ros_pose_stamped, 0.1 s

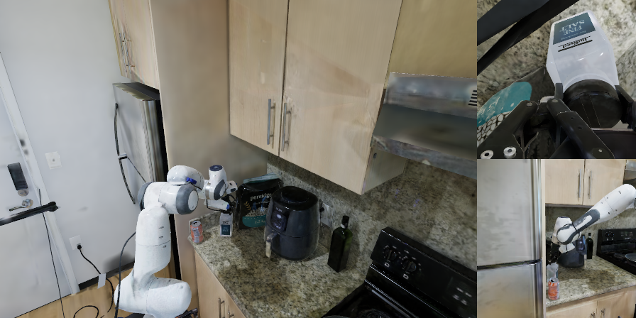R 574 386 157, 24 12 -96, -44 90 0, 53. Camera -156 -664 1048, 57 72 -40, 79 -62 0
pose: {position: {x: 0.5736, y: 0.3859, z: 0.1568}, orientation: {x: -0.222, y: 0.966, z: 0.030, w: 0.132}}
gripper: {position: 0.0530}

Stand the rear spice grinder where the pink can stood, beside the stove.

pose: {position: {x: 0.5311, y: 0.3458, z: 0.1854}, orientation: {x: -0.224, y: 0.965, z: 0.029, w: 0.135}}
gripper: {position: 0.0126}
